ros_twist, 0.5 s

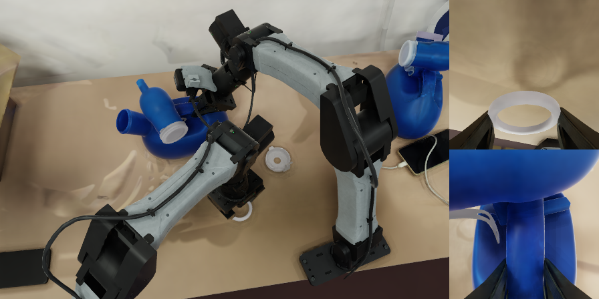R 413 -106 118, 6 67 -74, 100 -7 2, 31. L 178 -123 52, -25 -7 -97, 32 -95 -1, 56. Camera 3 1 803, 38 -17 -91, -36 -93 3

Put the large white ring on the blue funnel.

right_twist: {linear: {x: -0.001, y: 0.001, z: 0.000}, angular: {x: 0.00, y: 0.00, z: 0.00}}
right_gripper: {position: 0.000}
left_twist: {linear: {x: 0.005, y: 0.053, z: 0.096}, angular: {x: -0.12, y: -0.26, z: -0.65}}
left_gripper: {position: 0.015}
